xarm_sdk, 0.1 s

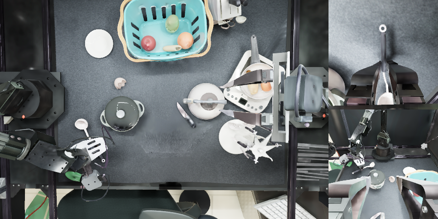R -4 -106 366, 0 92 -39, 100 -1 -1, 40. L -163 264 25, 0 0 -100, -41 91 0, 6. Camera -2 0 803, -5 3 -100, -1 -100 -3
right.set_servo_cartesian([-3.6, -105.6, 365.6, -177.9, -66.9, 87.4])
right.set_gripper_position(632)
left.set_servo_cartesian([-163.5, 263.7, 25.2, -179.7, 0.0, -155.9])
left.set_gripper_position(93)

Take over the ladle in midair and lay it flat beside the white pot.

right.set_servo_cartesian([-3.6, -105.6, 365.7, -178.1, -66.9, 87.6])
right.set_gripper_position(629)
left.set_servo_cartesian([-160.1, 271.3, 15.5, -180.1, 0.6, -156.0])
left.set_gripper_position(0)
